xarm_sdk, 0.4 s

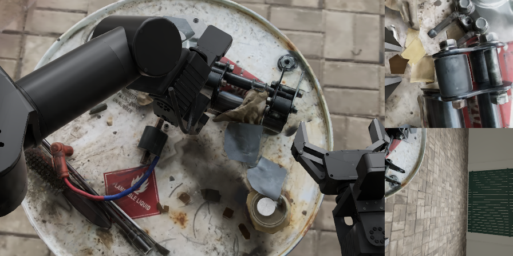R 467 -226 159, 95 15 -27, 15 -99 -2, 107. L 474 19 20, 0 0 -100, -42 -91 0, 33. Camera 211 -27 933, 27 3 -96, 11 -99 0
right.set_servo_cartesian([466.7, -225.9, 158.9, -175.3, -74.3, 4.3])
right.set_gripper_position(850)
left.set_servo_cartesian([474.4, 18.6, 19.6, -179.9, 0.2, -25.0])
left.set_gripper_position(265)

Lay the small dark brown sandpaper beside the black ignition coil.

left.set_servo_cartesian([467.8, 17.9, 82.9, -180.2, -0.2, -25.0])
left.set_gripper_position(404)
